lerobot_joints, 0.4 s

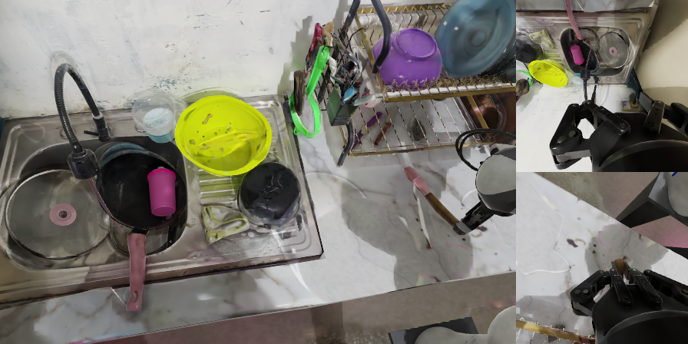R joints -36 -15 15 -168 5 145 -53, 264 -499 90, -16 4 -99, -42 90 11, 21. L joints 1 -64 9 -161 2 127 5, 350 434 400, 49 -3 -87, 1 100 -3, 87. Camera 127 58 794, 43 -14 -89, -17 -98 7
{"right_j1.pos": -36.0, "right_j2.pos": -15.4, "right_j3.pos": 14.9, "right_j4.pos": -168.2, "right_j5.pos": 4.8, "right_j6.pos": 144.8, "right_j7.pos": -52.7, "right_grip.pos": 24, "left_j1.pos": 1.4, "left_j2.pos": -63.7, "left_j3.pos": 8.5, "left_j4.pos": -161.2, "left_j5.pos": 2.1, "left_j6.pos": 127.0, "left_j7.pos": 5.3, "left_grip.pos": 100}

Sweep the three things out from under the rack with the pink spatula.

{"right_j1.pos": -36.1, "right_j2.pos": -20.8, "right_j3.pos": 19.1, "right_j4.pos": -170.0, "right_j5.pos": 9.9, "right_j6.pos": 139.0, "right_j7.pos": -32.9, "right_grip.pos": 0, "left_j1.pos": 1.4, "left_j2.pos": -63.7, "left_j3.pos": 8.5, "left_j4.pos": -161.2, "left_j5.pos": 2.1, "left_j6.pos": 127.0, "left_j7.pos": 5.3, "left_grip.pos": 100}
